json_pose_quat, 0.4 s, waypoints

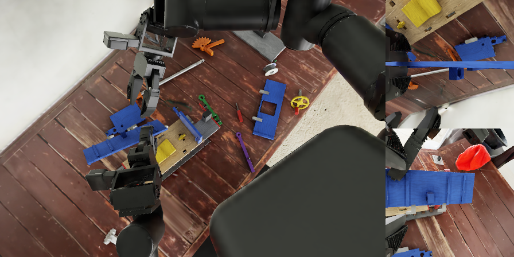R 462 -28 268, -21 76 -62, 84 -18 -51, 69. L 395 -8 227, 48 -53 -70, 58 -40 71, 6. Camera 180 48 953, 18 -20 -96, -75 -66 0
{"right": {"position": [0.462, -0.028, 0.268], "rotation": [0.419, -0.756, -0.486, -0.128], "gripper": 0.069}, "left": {"position": [0.395, -0.008, 0.227], "rotation": [0.374, 0.830, 0.400, 0.108], "gripper": 0.006}}

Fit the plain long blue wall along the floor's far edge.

{"right": {"position": [0.433, -0.168, 0.231], "rotation": [0.363, -0.774, -0.456, -0.247], "gripper": 0.070}, "left": {"position": [0.405, -0.051, 0.197], "rotation": [0.294, 0.788, 0.539, -0.046], "gripper": 0.000}}
